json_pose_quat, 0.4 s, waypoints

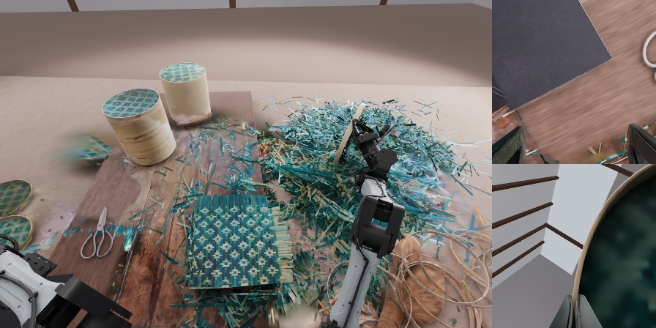R 620 -427 339, 86 28 42, 50 -29 -82, 4. L 144 546 193, 17 37 -91, 91 -41 0, 71. Camera -79 -11 847, 70 -1 -71, -3 -100 -1
{"right": {"position": [0.620, -0.427, 0.339], "rotation": [0.558, -0.493, 0.212, -0.633], "gripper": 0.004}, "left": {"position": [0.144, 0.546, 0.193], "rotation": [0.113, -0.822, -0.529, -0.177], "gripper": 0.071}}

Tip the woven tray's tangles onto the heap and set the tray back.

{"right": {"position": [0.598, -0.455, 0.353], "rotation": [0.585, -0.411, 0.229, -0.661], "gripper": 0.000}, "left": {"gripper": 0.070}}
